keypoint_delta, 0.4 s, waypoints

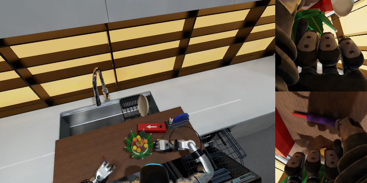R 139 990 304, -12 99 7, 99 12 2, 25, tips 13 -87 144, 10 -124 142, 12 -90 92, 28 -90 92, 44 -95 87. L -160 932 181, 26 80 55, 69 -55 47, 22, tips -7 96 134, -8 130 134, 0 97 84, 14 99 85, 28 102 82. Camera 1038, -1 78 63, 100 1 0

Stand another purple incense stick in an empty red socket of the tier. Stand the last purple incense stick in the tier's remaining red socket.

R500500500495499500504501500t500500500i500500500m500500500 L482508545457561417436527408t500501500i500499500
